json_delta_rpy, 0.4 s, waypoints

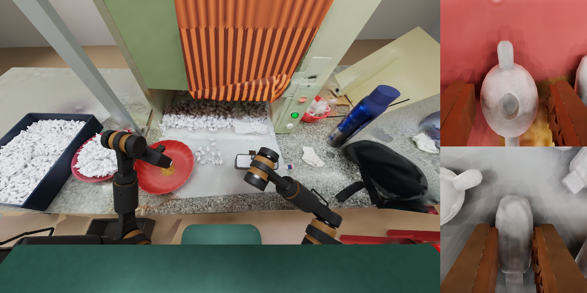R 428 -124 15, 33 -2 -94, -6 -100 0, 11. L 452 256 22, 26 -12 -96, -41 -91 0, 24. Base. Head 0 57. Camera 147 2 610, 54 0 -84, 0 -100 -1

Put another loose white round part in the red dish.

{"right": {"position": {"x": -1.3, "y": -1.0, "z": 10.4}, "rotation": {"roll": -0.1, "pitch": -0.2, "yaw": 0.2}, "grip": 0.07}, "left": {"position": {"x": -3.9, "y": 2.2, "z": 26.3}, "rotation": {"roll": 0.0, "pitch": 0.0, "yaw": 0.3}}, "base": {"forward": -0.1, "left": 0.1, "turn_left": 0.0}, "head": {"pan": 0.0, "tilt": -0.2}}
